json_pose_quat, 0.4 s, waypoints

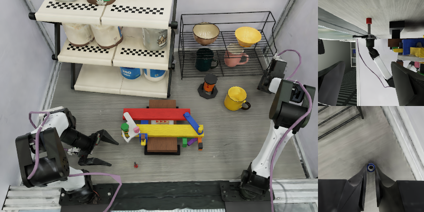R 486 -497 19, 63 -32 -71, -46 -89 0, 13. L 132 212 98, -17 -68 -71, 97 -25 1, 80. Camera -193 21 953, 53 0 -85, -2 -100 -1
{"right": {"position": [0.486, -0.497, 0.019], "rotation": [0.090, 0.897, -0.220, 0.372], "gripper": 0.013}, "left": {"position": [0.132, 0.212, 0.098], "rotation": [0.234, 0.734, 0.564, -0.298], "gripper": 0.080}}

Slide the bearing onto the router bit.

{"right": {"position": [0.487, -0.496, 0.065], "rotation": [0.094, 0.886, -0.216, 0.399], "gripper": 0.000}, "left": {"rotation": [0.234, 0.735, 0.563, -0.298]}}
